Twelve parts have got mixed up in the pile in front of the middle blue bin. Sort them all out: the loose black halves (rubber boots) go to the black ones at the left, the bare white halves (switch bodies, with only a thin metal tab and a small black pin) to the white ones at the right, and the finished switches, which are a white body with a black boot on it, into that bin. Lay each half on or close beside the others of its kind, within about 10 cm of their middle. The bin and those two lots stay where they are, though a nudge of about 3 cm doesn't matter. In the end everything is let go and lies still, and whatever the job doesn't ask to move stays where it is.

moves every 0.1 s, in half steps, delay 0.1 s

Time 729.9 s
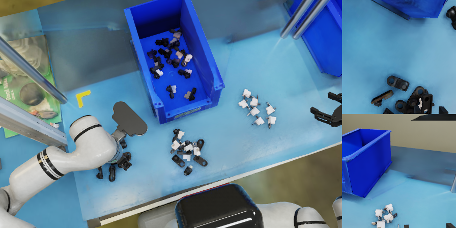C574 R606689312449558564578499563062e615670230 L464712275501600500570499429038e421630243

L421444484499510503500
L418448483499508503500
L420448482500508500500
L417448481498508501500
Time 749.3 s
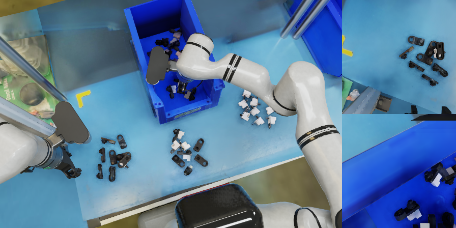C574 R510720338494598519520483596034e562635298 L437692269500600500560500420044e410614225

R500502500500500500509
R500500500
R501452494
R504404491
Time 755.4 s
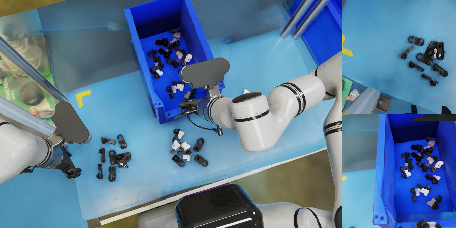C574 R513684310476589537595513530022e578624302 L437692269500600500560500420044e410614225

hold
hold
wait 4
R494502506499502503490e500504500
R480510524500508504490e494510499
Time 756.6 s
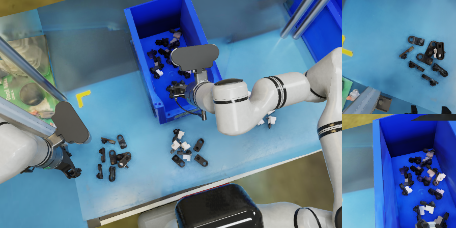C574 R507687323477588542597516519022e574627302 L437692269500600500560500420044e410614225

R483546582509514499490e479532492
R492540566508510497490e484526493
R497526540506506498490e490518495
R497512514e496508498
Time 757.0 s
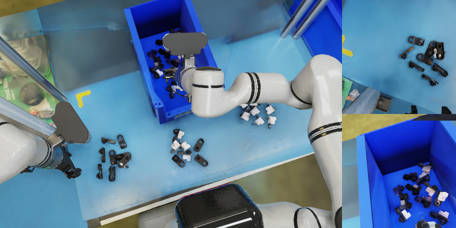C574 R504695338483585550598514511022e570632301 L437692269500600500560500420044e410614225

R498504501
hold
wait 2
R498512504
R497522507
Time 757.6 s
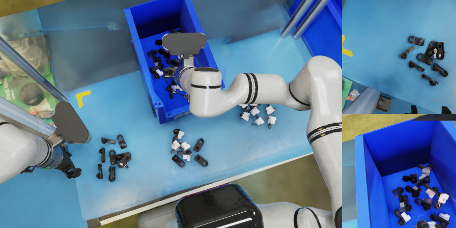C574 R504697340483585550598513511022e570633300 L437692269500600500560500420044e410614225

R499522506
R498522504
R497526507
R498524504
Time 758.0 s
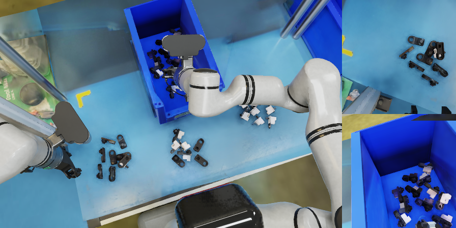C574 R504702341483585550599514511022e570635300 L437692269500600500560500420044e410614225

R496522505
R496526505
R498522504
R498522504
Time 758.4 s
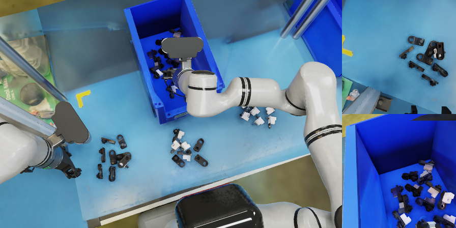C574 R503706342483585550599514511022e570638299 L437692269500600500560500420044e410614225

R495526508
R498522504
R498522504
R497526507
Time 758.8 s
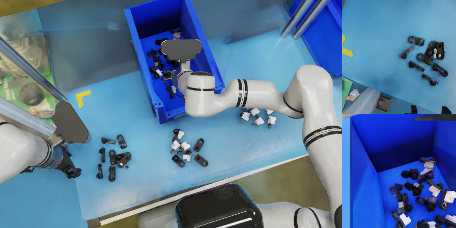C574 R503710343483585550598514511022e569640298 L437692269500600500560500420044e410614225

R499524506
R495522503
R496524505
R498522504
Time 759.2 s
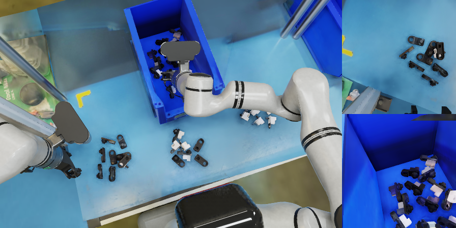C574 R502715345483585550599514511022e569642297 L437692269500600500560500420044e410614225

R498522504
R496526505
R498522504
R498512501500500500514
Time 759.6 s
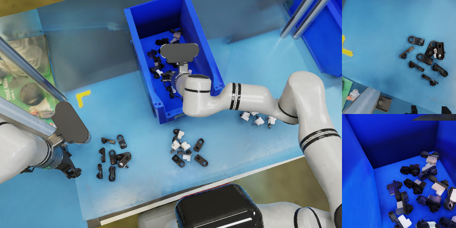C574 R502719346483585550599514510022e568644296 L437692269500600500560500420044e410614225

R498506501500500500511
R499502498500500500509
R499500498
R500476493
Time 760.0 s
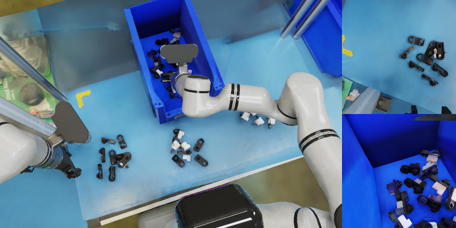C574 R502720346483585550598514511031e568644296 L437692269500600500560500420044e410614225

R504456488
R505440490500500500506
R510440489500502500506
R514434463496488493500
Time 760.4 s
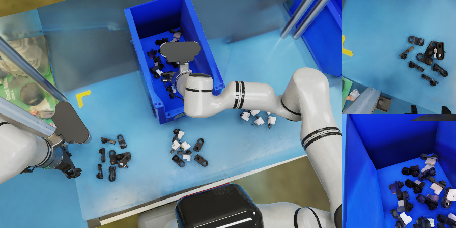C574 R502712343483585550599514511034e569640298 L437692269500600500560500420044e410614225

R522430437492472484500
R527430426490468480500
R530432424490470480500
R531434421488468481500
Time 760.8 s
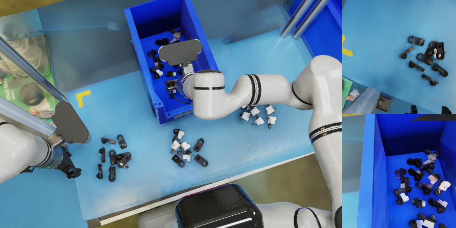C574 R507698329484590541596504528036e571631301 L437692269500600500560500420044e410614225

R530434420490468480500
R530436420490470480500
R526436417489468479500
R516462454494480487500
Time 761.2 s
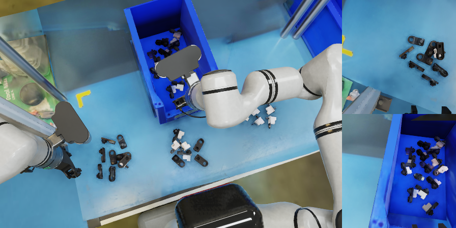C574 R513686312489595530587494549036e570622302 L437692269500600500560500420044e410614225

R504486488499494498500
hold
hold
hold
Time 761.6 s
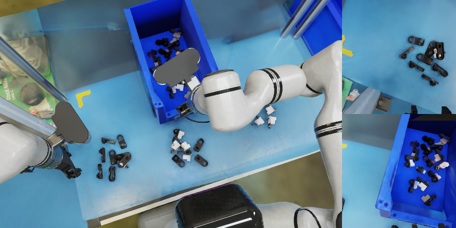C574 R514683309490596528584493554036e569619302 L437692269500600500560500420044e410614225

hold
R496514490499498498500e490508499
R490552466497494492500e472530494
R481596429495490489500e451558486
R473618397493484488500e439576475
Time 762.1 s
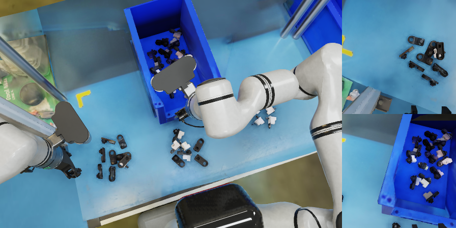C574 R513689305493596527583490555036e566623301 L437692269500600500560500420044e410614225

R475616381492478491500e439578467
R479596388492478495500e450568465
R487560419493486497500e467546474
R492524465497494499500e483520487
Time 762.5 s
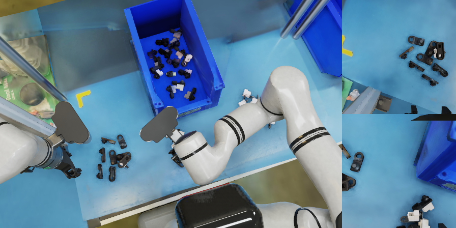C574 R509710284496597522575488566036e556635296 L437692269500600500560500420044e410614225

R497506492
hold
hold
hold
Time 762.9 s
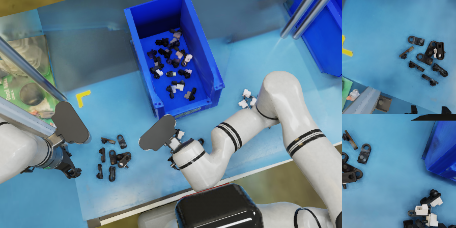C574 R509712281495598521573489567036e554638294 L437692269500600500560500420044e410614225

hold
R491504508
R485508517
R486506516
R487506513
R485510517
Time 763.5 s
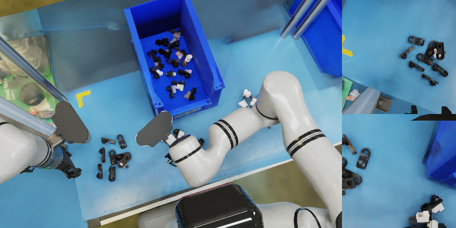C574 R507713284495598521574489567036e554638294 L437692269500600500560500420044e410614225

R488508515
R489512512
R489520512
R492516510
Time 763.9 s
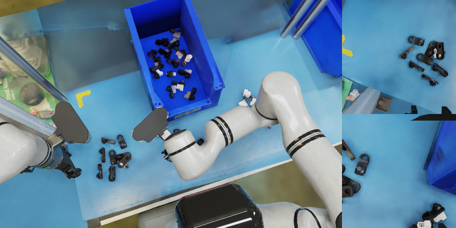C574 R504715287495598522573489567036e554638294 L437692269500600500560500420044e410614225

R496518505
R498524504
R499524503
R499514503499498498486
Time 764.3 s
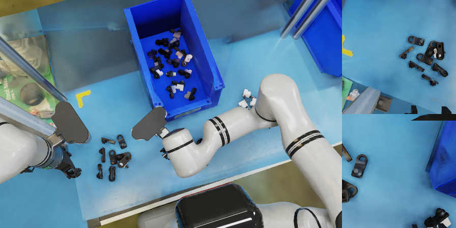C574 R503720289495598522574489567036e554640294 L437692269500600500560500420044e410614225

R500508500499498498486
R499504498500500500468
R499504498500500500476e497490502
R500502500500500500488e498488504
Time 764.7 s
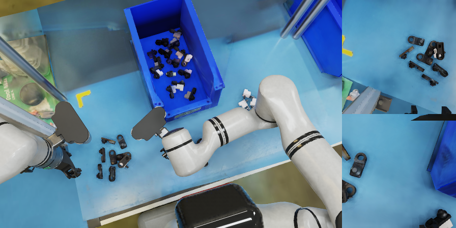C574 R503721289496598521573488567011e554640294 L437692269500600500560500420044e410614225

R500500500500500500492
R501478494500500500492
R503456489500500500492
R529436501500484500492
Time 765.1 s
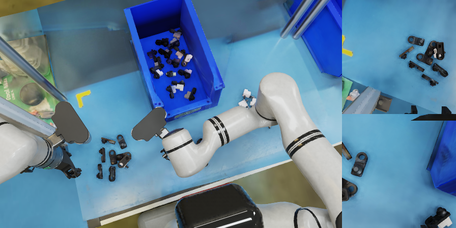C574 R503718288496598521573489567010e555637295 L437692269500600500560500420044e410614225

R559430515502468499492
R580432530502464499492
R585436529502466499492
R589440532502468499492
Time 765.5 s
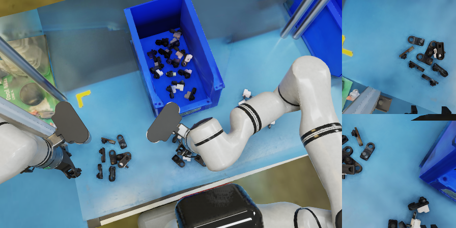C574 R514705289490598519555489583010e566630300 L437692269500600500560500420044e410614225

R587442533502466499492
R554466523500484500492
R521490511
hold
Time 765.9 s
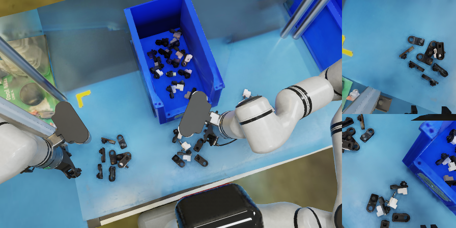C574 R528696294488598518540488591010e584624302 L437692269500600500560500420044e410614225

hold
hold
R506504506500504500492e507502500
R524518520499518503492e530510495
R552536538499536503492e562518489
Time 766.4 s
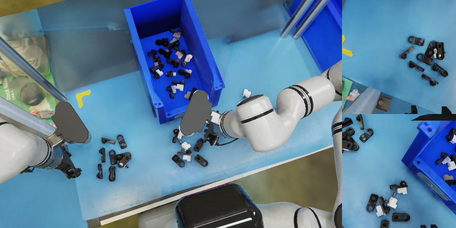C574 R528697295487598518542489590010e586624302 L437692269500600500560500420044e410614225

R582552548499548503492e586522479
R605562547501556502492e602524467
R625566537499558498492e604520456
R630562522498554497492e600514449
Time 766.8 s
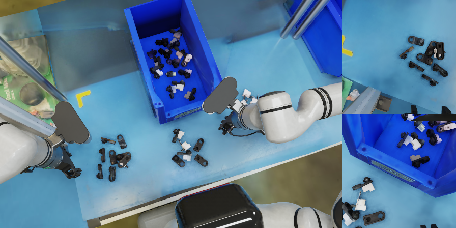C574 R545707303492597521571490570010e602628297 L437692269500600500560500420044e410614225

R623554508500548496492e585508447
R599542497500536496492e564504455
R562526494500522496492e538500471
R527510497501508497492e516500488
